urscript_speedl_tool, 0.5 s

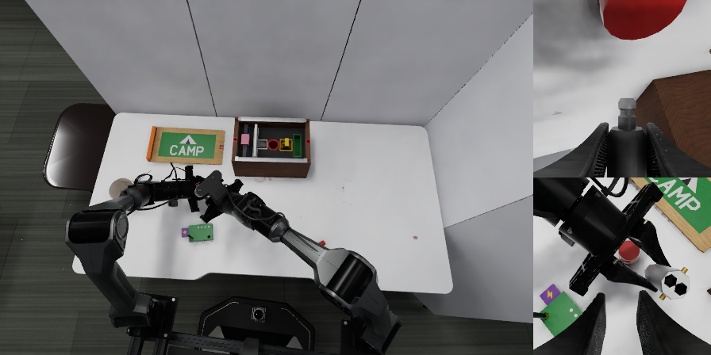R -157 825 276, -55 74 39, 63 6 77, 21. L -179 928 342, 74 60 30, -17 -27 95, 25. Camera 996, 0 93 38, 100 0 0

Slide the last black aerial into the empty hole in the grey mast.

speedl(in_tool([-0.088, -0.164, 0.052, 0.23, -0.20, -0.42]), a=5) # right
rq_move(186) # right
speedl(in_tool([0.000, 0.000, 0.000, 0.00, 0.00, 0.00]), a=5) # left
rq_move(254) # left
